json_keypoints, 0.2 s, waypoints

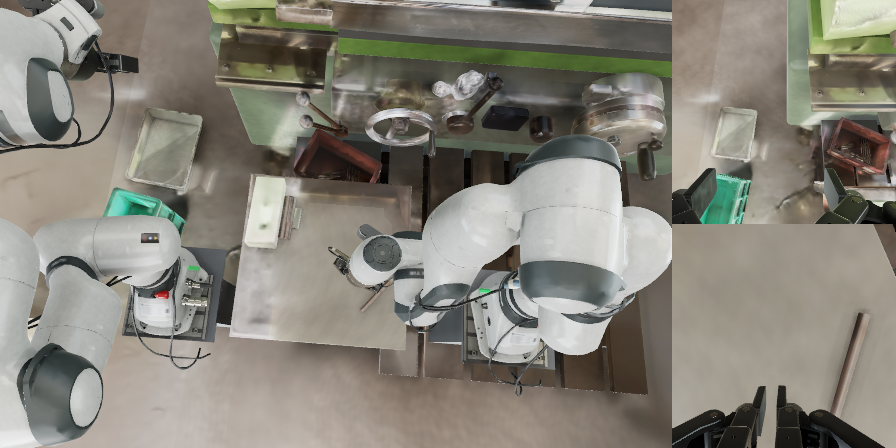R 27 -38 74, 0 11 -99, -48 -87 -9, 14. L 352 480 463, 48 0 -88, 0 -100 0, 89. Camera -140 7 1242, 26 1 -97, 8 -100 1
{"right": {"points": [26.9, -50.5, 193.2, 35.2, -22.9, 75.5, 19.0, -52.4, 72.3]}, "left": {"points": [294.5, 479.9, 568.4, 352.1, 425.7, 463.0, 352.5, 534.4, 463.4]}}

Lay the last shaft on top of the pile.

{"right": {"points": [1.8, -68.3, 199.5, 12.1, -48.0, 80.5, -7.0, -75.5, 78.9]}, "left": {"points": [294.5, 479.9, 568.4, 352.1, 425.6, 463.0, 352.5, 534.5, 463.4]}}
